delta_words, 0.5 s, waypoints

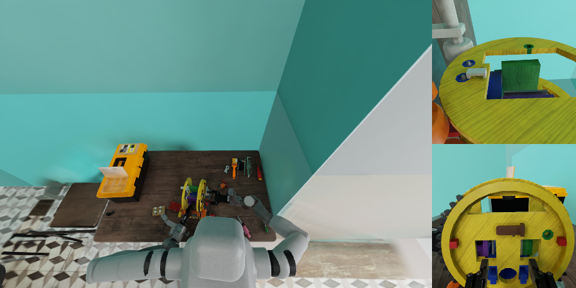R -63 1035 413, -99 -3 14, 14 0 99, 52. L -158 1050 372, 39 0 92, 1 -100 0, 10. Camera 1192, -1 77 64, 100 1 0

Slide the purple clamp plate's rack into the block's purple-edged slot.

R right 0 tipaway 0 open 1 L right 0 tipaway 0 open 11
